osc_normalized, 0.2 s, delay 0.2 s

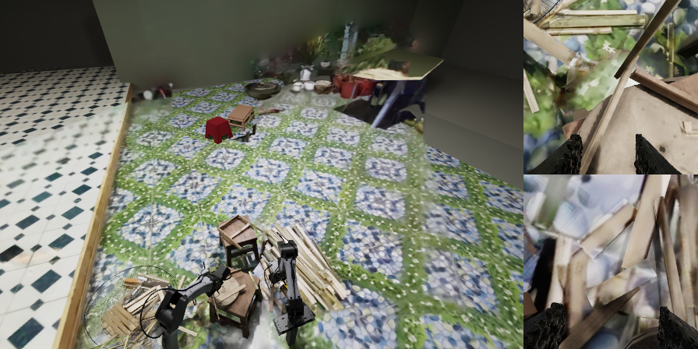R 355 -347 125, 47 19 -86, 27 -96 -7, 59. L 301 67 373, 51 14 -85, 45 -89 12, 35. Camera -474 53 1710, 74 -28 -61, -36 -93 0

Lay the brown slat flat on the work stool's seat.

[-0.145, 0.043, -0.070, 0.015, 0.053, -0.178, -0.26, -0.042, 0.227, -0.303, -0.011, 0.099, 0.088, 0.23]
